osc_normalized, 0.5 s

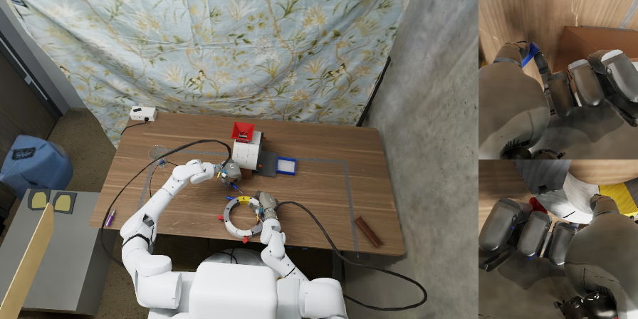R 482 -43 35, 24 44 -86, -89 46 -1, 21, tips -34 -156 233, -32 -188 233, -9 -152 134, 12 -153 130, 32 -157 124. L 566 63 47, 7 9 -99, 74 -68 -1, 10, tips -49 158 224, -50 178 225, -23 155 127, -2 156 126, 18 164 119. Camera -106 5 1329, 54 2 -84, 6 -100 1

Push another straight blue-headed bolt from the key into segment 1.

[0.000, 0.000, 0.000, 0.000, 0.000, 0.000, 1.00, 0.000, 0.000, 0.000, 0.000, 0.000, 0.000, 0.000, 0.000, 0.000, 0.000, 0.000, 0.000, 0.000, 0.000, 0.000, -0.042, -0.049, -0.037, 0.000, 0.000, 0.000, 1.00, 0.000, 0.000, 0.000, 0.000, 0.000, 0.000, 0.000, 0.000, 0.000, 0.000, 0.000, 0.000, 0.000, 0.000, 0.000]
